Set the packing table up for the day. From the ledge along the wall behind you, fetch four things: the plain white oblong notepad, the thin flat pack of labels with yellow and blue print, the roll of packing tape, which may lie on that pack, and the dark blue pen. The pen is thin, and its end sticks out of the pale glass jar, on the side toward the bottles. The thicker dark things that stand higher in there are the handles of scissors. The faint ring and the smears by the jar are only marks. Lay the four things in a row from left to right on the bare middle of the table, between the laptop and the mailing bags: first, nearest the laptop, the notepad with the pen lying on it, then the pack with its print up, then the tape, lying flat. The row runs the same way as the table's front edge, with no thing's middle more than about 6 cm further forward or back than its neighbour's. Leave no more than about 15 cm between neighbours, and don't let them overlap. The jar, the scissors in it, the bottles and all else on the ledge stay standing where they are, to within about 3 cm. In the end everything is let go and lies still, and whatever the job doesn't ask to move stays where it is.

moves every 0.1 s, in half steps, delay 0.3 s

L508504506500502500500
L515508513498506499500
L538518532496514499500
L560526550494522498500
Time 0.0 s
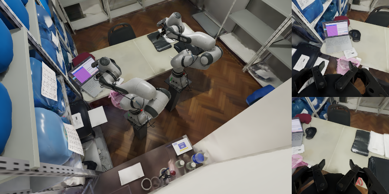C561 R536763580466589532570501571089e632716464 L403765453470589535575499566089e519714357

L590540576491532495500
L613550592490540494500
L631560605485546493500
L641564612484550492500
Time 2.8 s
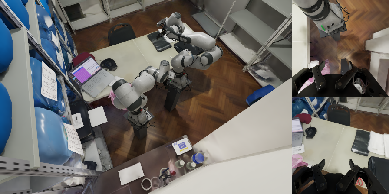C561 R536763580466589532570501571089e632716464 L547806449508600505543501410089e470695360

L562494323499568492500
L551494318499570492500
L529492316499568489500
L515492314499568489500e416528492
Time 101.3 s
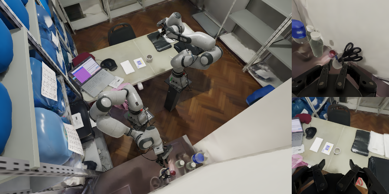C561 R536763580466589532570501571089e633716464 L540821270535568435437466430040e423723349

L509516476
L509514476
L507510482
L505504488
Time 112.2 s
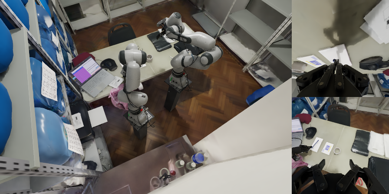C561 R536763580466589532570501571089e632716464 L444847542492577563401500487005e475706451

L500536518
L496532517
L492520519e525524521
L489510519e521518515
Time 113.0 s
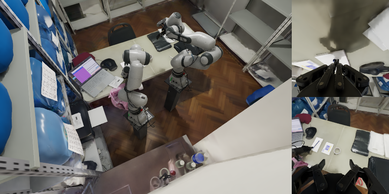C561 R536763580466589532570501571089e632716464 L443854542490578562401500485006e481710455

L496504515
L497504510
L498502506
hold
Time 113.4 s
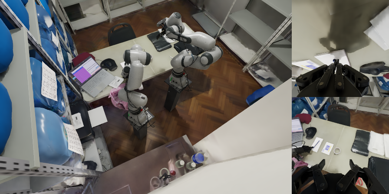C561 R536763580466589532570501571089e632716464 L443855543490577563401500485006e482711456

hold
hold
hold
L500500497500500500519
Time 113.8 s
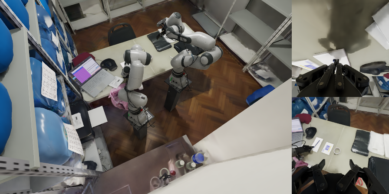C561 R536763580466589532570501571089e632716464 L443855544490577563401500485005e483712456

L500500497500500500519
L501500498500500500518
L501498498500500500508
hold
hold
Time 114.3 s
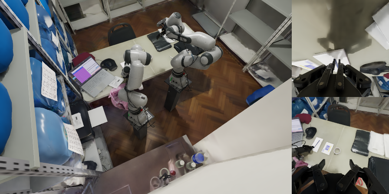C561 R536763580466589532570501571089e632716464 L443855544490577563401500485016e483712456

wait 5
L501486496
L501476493
L503442487
L505412478e496442439
L507382470e487422413
L512362461
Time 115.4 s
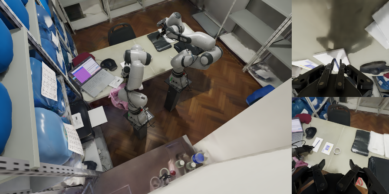C561 R536763580466589532570501571089e632716464 L442854545490577563401499485024e483711455

L515366458
L513374459
L510404464
L511430468
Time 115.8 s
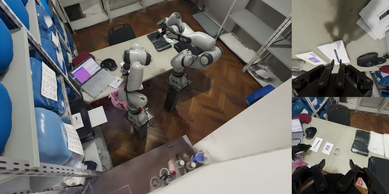C561 R536763580466589532570501571089e632716464 L442840543489577563401498484024e482704448

L511460475
L511482481
L510492485
L509498486
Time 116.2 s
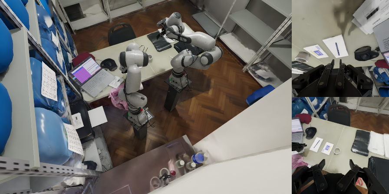C561 R536763580466589532570501571089e632716464 L442826540489576564401499484024e478696437

L506496490
L506496490
L505494491
L502494494
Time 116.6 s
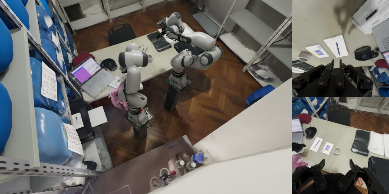C561 R536763580466589532570501571089e632716464 L443825539489576564401500484024e477695435

L498494496
L496496499
hold
hold
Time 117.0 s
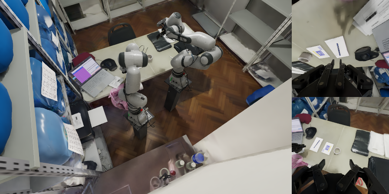C561 R536763580466589532570501571089e632716464 L444825538490577563401500485024e477695434

hold
L502504501
hold
hold
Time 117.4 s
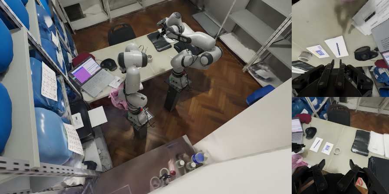C561 R536763580466589532570501571089e632716464 L443824538490577563401500485024e476694434

hold
hold
hold
hold
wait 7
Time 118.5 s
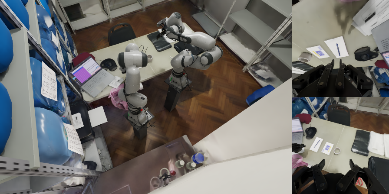C561 R536763580466589532570501571089e632716464 L443825537490577563401500485024e476695434

done
